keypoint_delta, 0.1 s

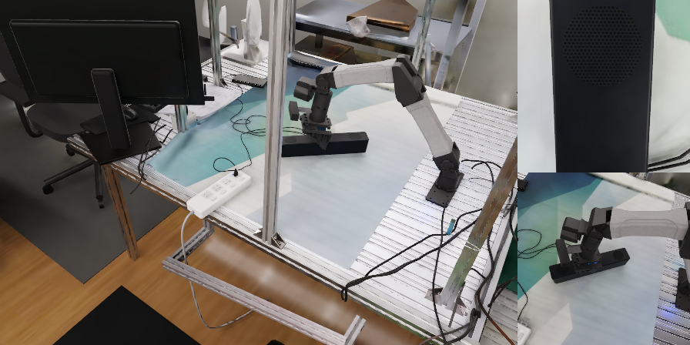R 228 865 1218, -15 99 -5, -3 4 100, 56. Camera 914, 0 64 77, 100 0 0

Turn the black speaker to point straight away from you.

R502478475480501560501496475
